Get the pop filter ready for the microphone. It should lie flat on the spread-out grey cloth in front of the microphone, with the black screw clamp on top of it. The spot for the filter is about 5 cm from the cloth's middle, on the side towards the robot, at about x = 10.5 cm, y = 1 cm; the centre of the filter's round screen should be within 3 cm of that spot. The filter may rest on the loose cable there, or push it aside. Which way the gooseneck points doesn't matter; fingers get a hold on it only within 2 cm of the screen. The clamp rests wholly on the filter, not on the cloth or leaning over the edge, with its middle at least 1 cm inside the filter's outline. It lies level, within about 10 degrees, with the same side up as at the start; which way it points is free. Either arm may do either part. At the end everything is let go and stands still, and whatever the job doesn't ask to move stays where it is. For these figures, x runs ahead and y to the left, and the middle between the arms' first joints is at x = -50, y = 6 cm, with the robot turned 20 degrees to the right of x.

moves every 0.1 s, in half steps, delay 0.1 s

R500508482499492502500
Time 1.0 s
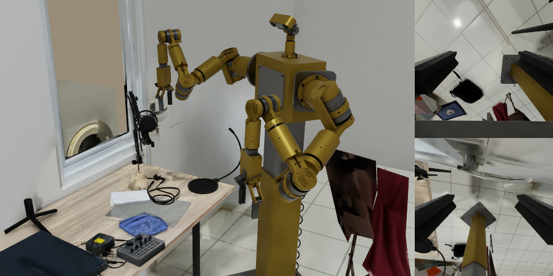C520 R445662804502600504536496593091e474615766 L533690583498600501467498594091e571644555

R497516468499486504500 L501500504
R501526440497476505495e556502450 L503500503
R500536420496466507495e573506442
R505542396494460508493
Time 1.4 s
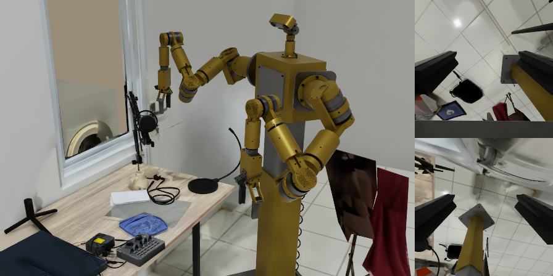C520 R444666793496600502519499598087e482618760 L533690583498600501467498594091e571644555

R504546394494458510495
R504548394494456510493
R506550394494456510495
R506550394496456509494e543576507
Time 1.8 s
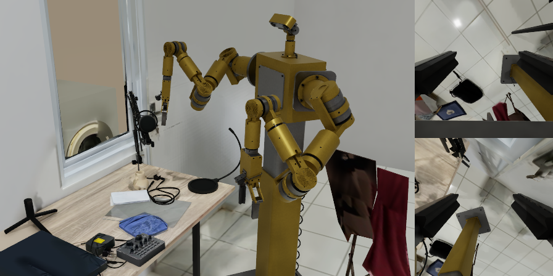C520 R444674770489599495487504599080e497626754 L533690583498600501467498594091e571644555

R505550398496458509500e529584520
R501552407498458509494
R501552405498458509495
R504550401496458509493e523558521
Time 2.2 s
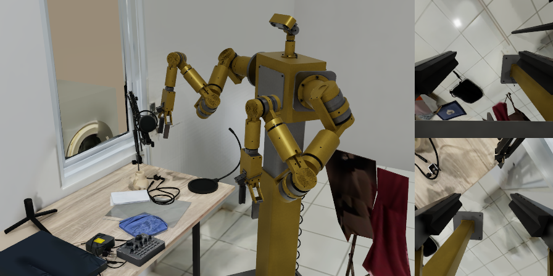C520 R444683747483598487456505590073e505639755 L533690583498600501467498594091e571644555

R502552403496458511500e518554525
R501554405498458511494
R502552403498458509500
R503546407496460507494e497532523
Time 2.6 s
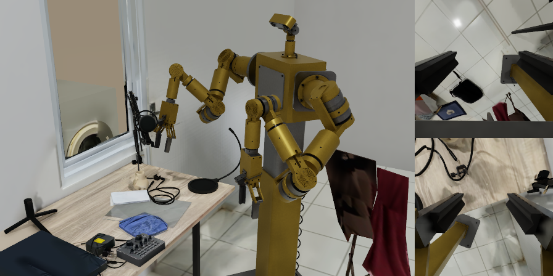C520 R444692724480596478430502571067e509647758 L533690583498600501467498594091e571644555

R502544413496462507500e484534530
R494538446500474508500
R496528464499482504500
R496516482500490502500e481512517
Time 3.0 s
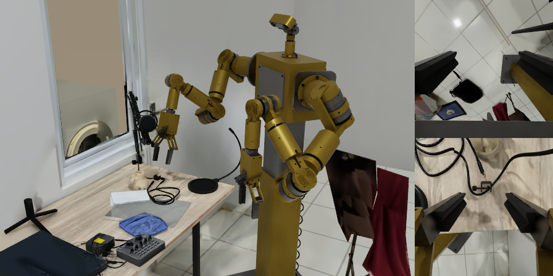C520 R446698708482594471415500553063e509651761 L533690583498600501467498594091e571644555

R496508501e481510515
R490504511
R493504506
R493504506
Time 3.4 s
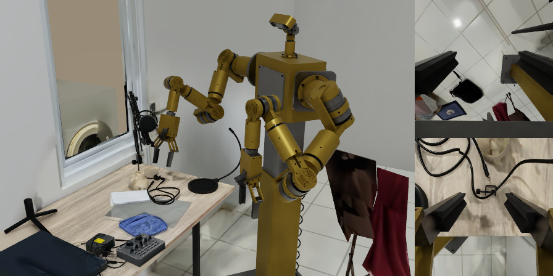C520 R446699707482594471414500552063e508652763 L533690583498600501467498594091e571644555

R493504506
R495504505
R495504505
R493504506
R493504506
R495504505
R495504505
R495504505
R491522496500506498500
R487542487500510498500
R490550484500508500500e489522523
R492552485e481526531
R485548499
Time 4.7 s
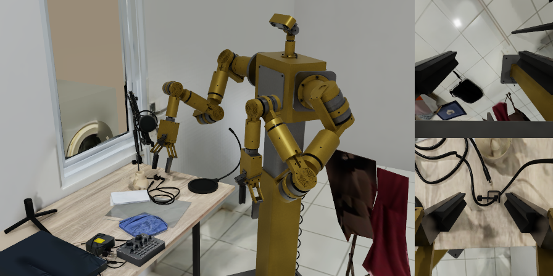C520 R444707703480594471417500556063e508655765 L533690583498600501467498594091e571644555

R489538498
R494520501501502498461e475512524
R497508505500502498461e467512528
R489506513502500501473
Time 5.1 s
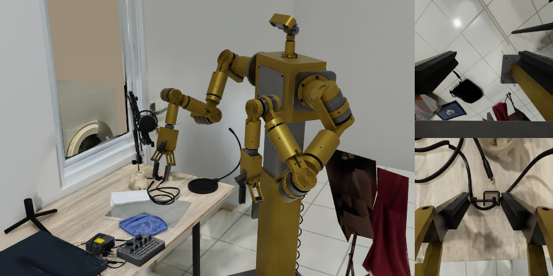C520 R444713702481594471417501556046e505657768 L533690583498600501467498594091e571644555

R492504508502502501479
R495502503500502500479
R497502503500500500479
R497504505
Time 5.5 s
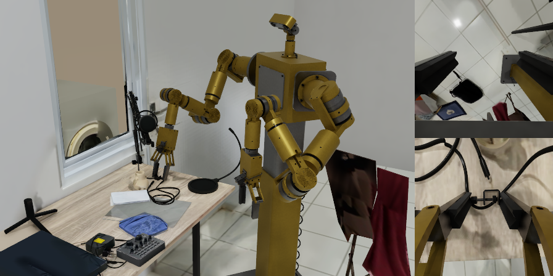C520 R444713703480594472417500556046e504658769 L533690583498600501467498594091e571644555

R497502505
R497502505
R497502503
R497502503
R497502503
R497502503
R497502505
R495502505
R499486506
R502470510
R525460500498498500490
R548458493498494500490e487500507
R571478479500490500490e496508511
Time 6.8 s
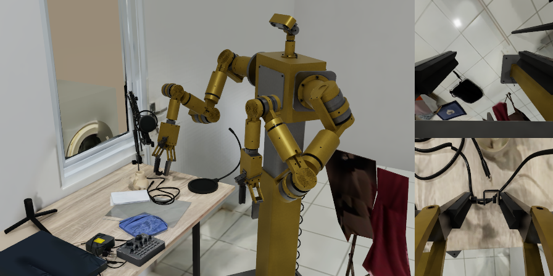C520 R451706702482594471416501554046e504657769 L533690583498600501467498594091e571644555

R577498476502486501490
R591504469500484500490
R597506465500486498490
R597506465500486498490e517508504
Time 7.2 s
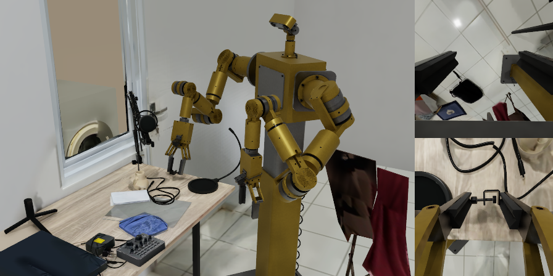C520 R467704696483594469411499546046e508659769 L533690583498600501467498594091e571644555

R597504467500484500490e508506506
R580506475502484501490
R578506474500488500490
R563504479500492500490
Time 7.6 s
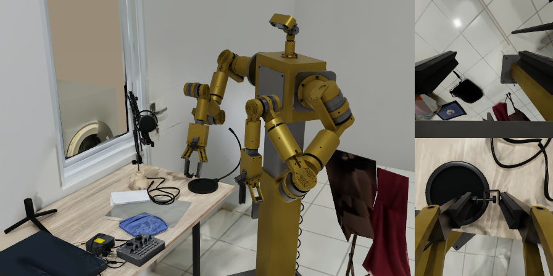C520 R486705689487594468407499536046e512659769 L533690583498600501467498594091e571644555

R546504485500494498490e484496504
R521502493e473496506
R489504505
R495504503
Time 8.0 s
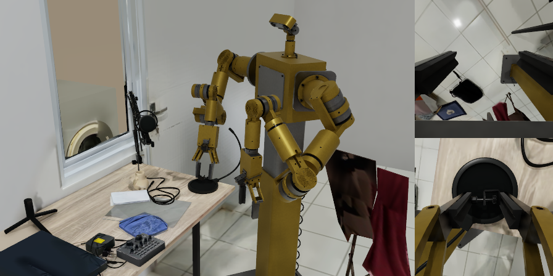C520 R494705687489594467406501533046e513659769 L533690583498600501467498594091e571644555

R497502503
R497502503
R495502503
R495504503
R497504503
R497504503
R497502503
R497502503
R497504503
R497504503
R497510503
R497518503
R497520503e475504514
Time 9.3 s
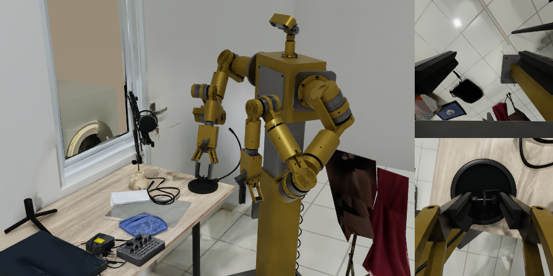C520 R493705686488593466406500534046e512660769 L533690583498600501467498594091e571644555

R497520505e467502516
R487514507502500501514
R491506504502500501513
R495502503500500500511
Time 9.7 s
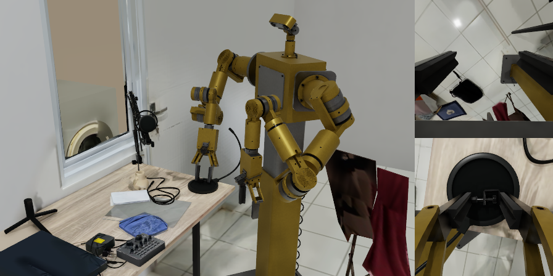C520 R494709687489594468406500533055e509660771 L533690583498600501467498594091e571644555

R497502503e485498506
R497504503e485498506
R493504504
R495502503
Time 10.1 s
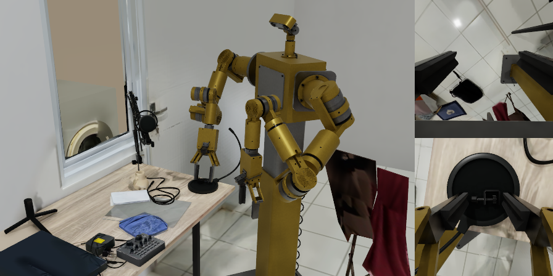C520 R494709687489594467406500533056e507660771 L533690583498600501467498594091e571644555

R495502503
R495504503
R497504503
R497502503
R495502503
R497502503
R497504503
R497504503
R497502503
R497502503
R498486509
R499468515
R520464526498520499494
R542468538493540496494e520512506
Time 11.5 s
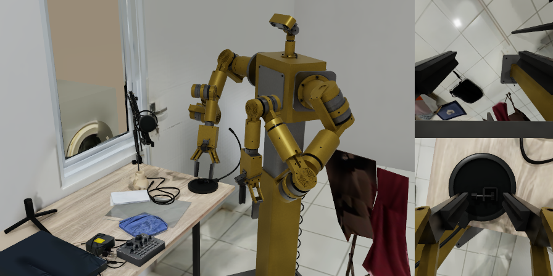C520 R493703690485593468408500540056e509660772 L533690583498600501467498594091e571644555

R565488540488548494485e538526514
R563504543489554496488
R559510534492542494488
R546508522495528495495
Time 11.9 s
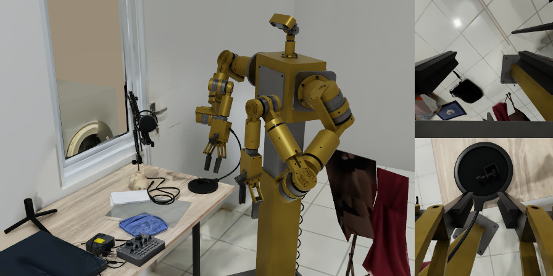C520 R506702698477591467428507569039e516664773 L533690583498600501467498594091e571644555

R522506513498514499500e497502505
R509504504e480498503
R490500502
R495504503
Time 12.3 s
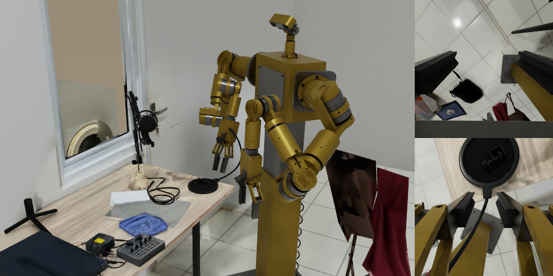C520 R511702699477591466433510573036e519665773 L533690583498600501467498594091e571644555

R497504503
R497504503
R497504503
R497504503
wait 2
